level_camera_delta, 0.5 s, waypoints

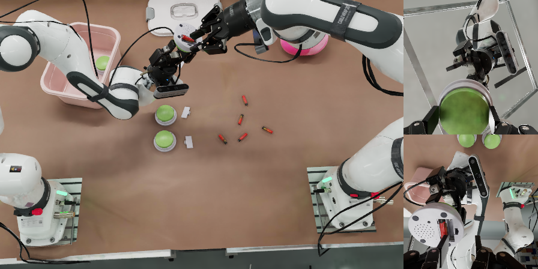R -25 729 574, -81 59 -4, 5 0 -100, 36. L -58 781 615, 50 -86 3, 78 47 42, 67. Camera 1195, -1 92 39, 100 1 0

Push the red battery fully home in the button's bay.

R486491508499499500499 L501500499500501500461
